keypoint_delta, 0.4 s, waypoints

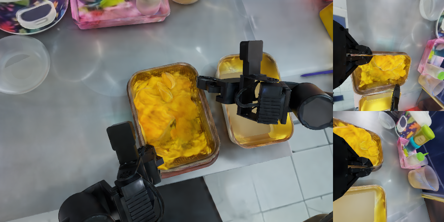R 228 757 281, -37 81 45, 92 29 25, 5. L 73 756 77, 17 89 43, 92 -29 24, 5. Camera 861, 16 96 24, 99 -17 0

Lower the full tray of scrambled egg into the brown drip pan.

R499508500503501500494498498 L500509499495502499504500501
